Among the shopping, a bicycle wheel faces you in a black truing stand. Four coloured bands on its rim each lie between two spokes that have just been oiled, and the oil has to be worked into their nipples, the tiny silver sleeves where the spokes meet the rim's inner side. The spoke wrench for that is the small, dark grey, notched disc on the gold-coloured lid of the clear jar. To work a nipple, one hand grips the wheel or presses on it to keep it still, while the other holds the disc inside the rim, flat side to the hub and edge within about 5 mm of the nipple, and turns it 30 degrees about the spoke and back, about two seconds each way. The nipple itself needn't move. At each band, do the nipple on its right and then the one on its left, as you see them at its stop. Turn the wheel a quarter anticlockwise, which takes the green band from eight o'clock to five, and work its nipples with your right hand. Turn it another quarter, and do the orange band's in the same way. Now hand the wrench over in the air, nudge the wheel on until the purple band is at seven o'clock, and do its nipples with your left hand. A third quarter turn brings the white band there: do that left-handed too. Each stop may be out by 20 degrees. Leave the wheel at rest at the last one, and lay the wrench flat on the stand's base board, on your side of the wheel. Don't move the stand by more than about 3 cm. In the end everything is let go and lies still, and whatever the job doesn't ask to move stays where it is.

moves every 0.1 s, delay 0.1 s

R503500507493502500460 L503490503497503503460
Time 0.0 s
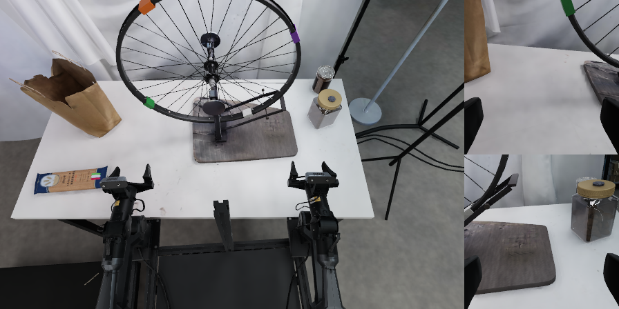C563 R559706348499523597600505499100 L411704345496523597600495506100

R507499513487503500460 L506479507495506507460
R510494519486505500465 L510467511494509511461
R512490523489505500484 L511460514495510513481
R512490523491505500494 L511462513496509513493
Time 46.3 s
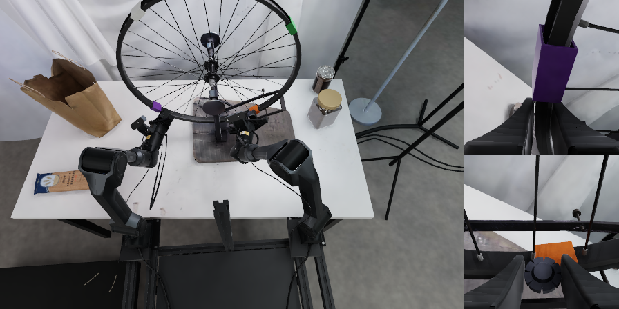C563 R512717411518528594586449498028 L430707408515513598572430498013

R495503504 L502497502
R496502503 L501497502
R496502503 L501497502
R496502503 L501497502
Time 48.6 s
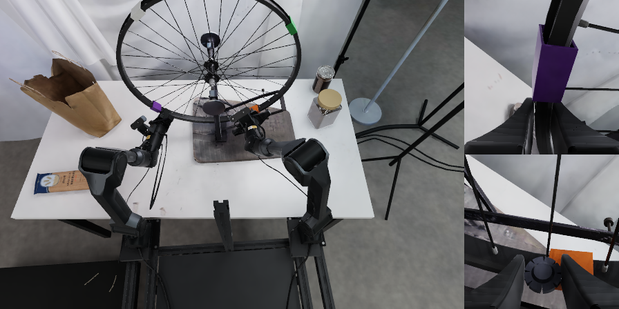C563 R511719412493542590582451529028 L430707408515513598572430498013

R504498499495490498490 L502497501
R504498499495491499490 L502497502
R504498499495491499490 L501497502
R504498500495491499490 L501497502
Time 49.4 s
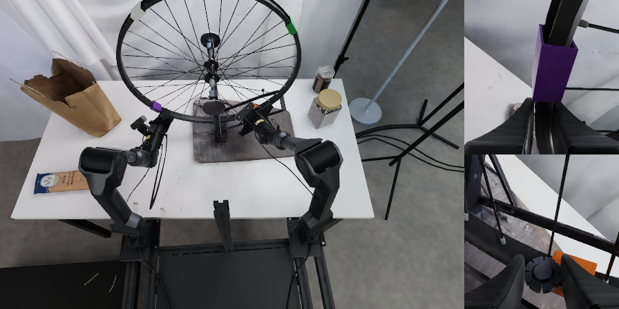C563 R511719411474553581571454553028 L430707408515513598571430498013

R504498500497497500490 L501497502
R503498500499500501490 L501497502
R502498499501503501490 L502497502
R502498499503506501490 L502497502
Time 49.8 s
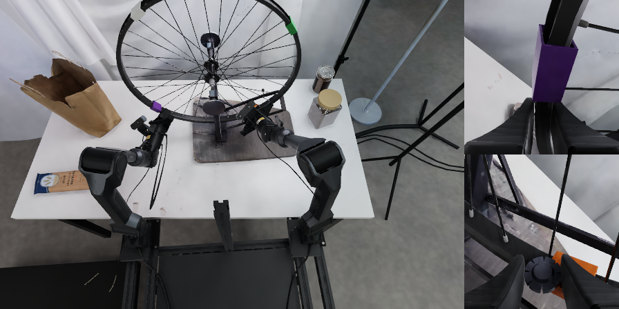C563 R511719411472554579569455556028 L430707408515513598571430498013

R501498499504508501490 L501497502
R501498499505509501490 L501497502
R501500499506510501490 L501497502
R501501499506511501490 L502497502
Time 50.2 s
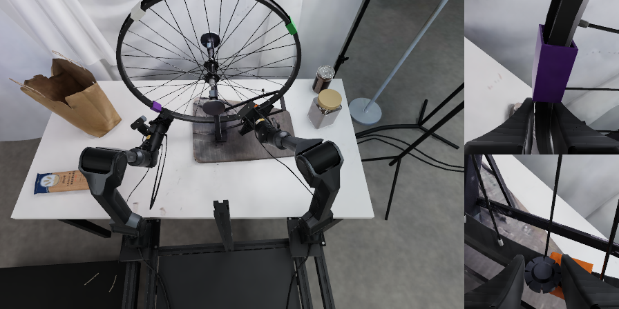C563 R511718411478550584575454547028 L430707408515513598571430498013

R502501499506511501490 L502497502
R502501498506511500490 L502497502
R501500498506511500490 L501497502
R502500498506511500490 L501497502
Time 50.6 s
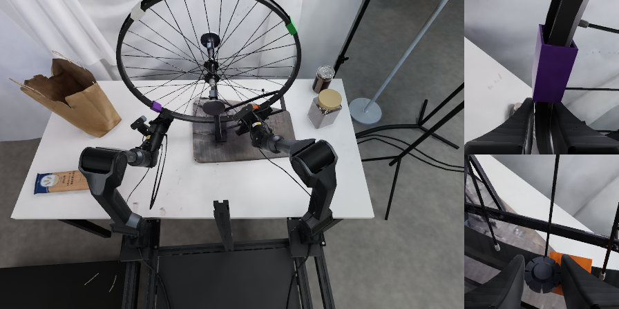C563 R511718412487544589580452535028 L430707408515513598571430498013

R502500499506511500490 L501497502
R502500499506511500490 L502497502
R502499499506511500490 L502497502
R501498499506511500490 L501497502
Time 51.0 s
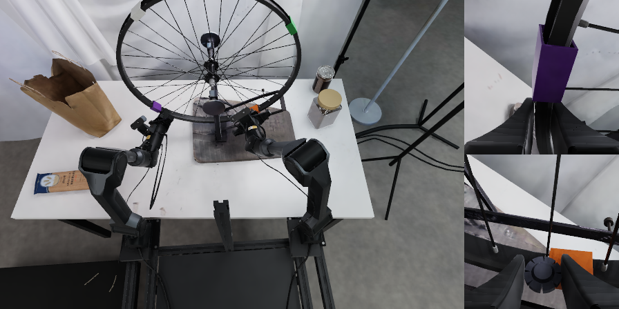C563 R511719411497539592584451524028 L430707408515513598571430498013

R501498500506511500490 L501497502
R502498500506511500490 L501497501
R502498499506511500490 L502497500
R502498499505511500490 L502497501
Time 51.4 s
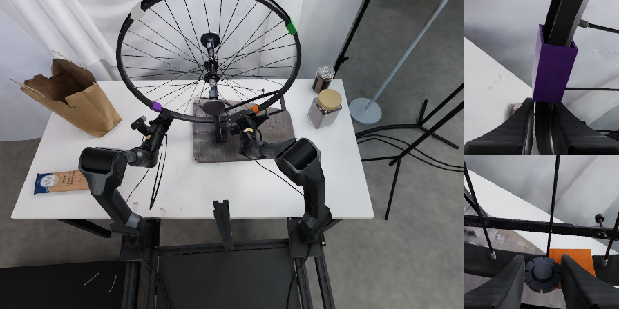C563 R511719412507533594586450512028 L430707408515513598571430498013

R502498498505510500490 L501497501
R502498498504508500490 L501497501
R502498498504506500490 L501497501
R501496489503504501490 L501497501
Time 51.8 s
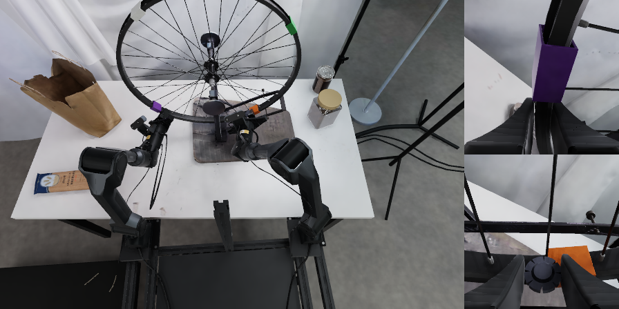C563 R511719412514529595587450502028 L430707408515513598571430498013

R499493480502503502490 L501497501
R495489471503499508490 L501497501501501501533
R492484467504496514490 L502497501501501501533
R488480468506495519490 L502499500500501501520
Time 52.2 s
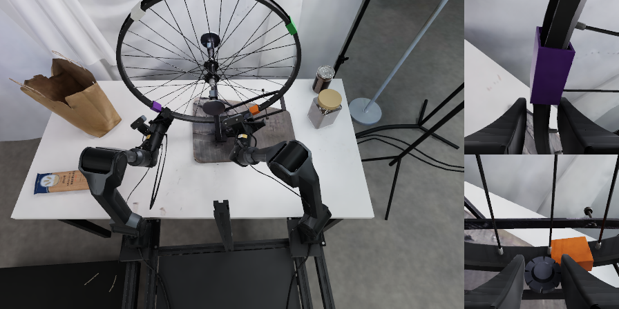C563 R509717405512529595590456502028 L430706408515512598572431497043

R484478471507493521490
R481477473507492522490
R481477475506492523490
R481477476505492523490 L501501489
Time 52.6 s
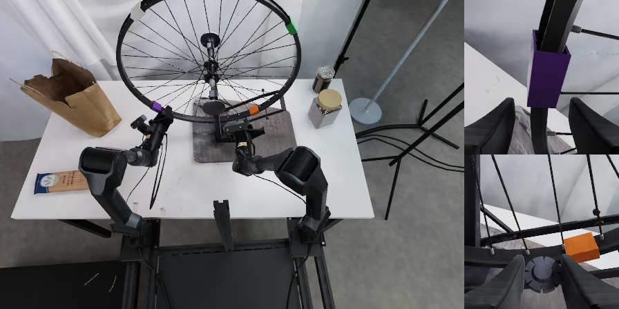C563 R502711396497524597598479508028 L430706408515512598572431497045

R481478476504492523490 L502502479
R482479477503492523490 L501501470497499497500
R482479477503492523490 L502498466496498494500
R482479478502492522490 L502492465493497487500
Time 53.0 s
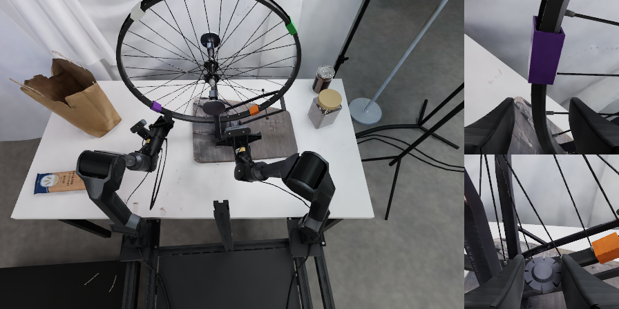C563 R495705389483519597598506517028 L431706401516513598571430498045

R481479478502491522490 L502491464489496481500
R481478478501491522490 L505492465486496477500
R482478478500491523490 L508493466486497476500
R482479479499491523490 L510494468486498476500
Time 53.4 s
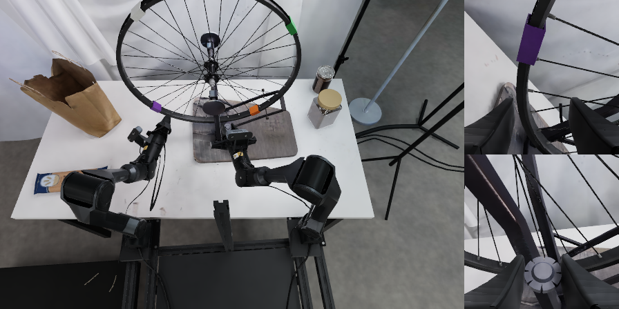C563 R487698383469514594592530526028 L433700390516519597555417507045

R482479479499491523490 L511493470487499475500
R481480479498491522490 L512493471487500475500
R482479479498490522490 L513493473486500475500
R482479479497490522490 L514494474486501475500
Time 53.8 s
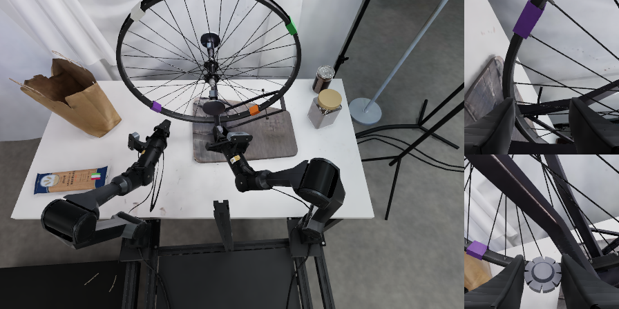C563 R480692376457508590578554533028 L436695381522525594531406517045

R482479479497490522490 L516493475486502475500
R482479479496490521490 L517490477486502475500
R482478479496490521490 L518488478486503476500
R481477479495489522490 L519488479485503476500
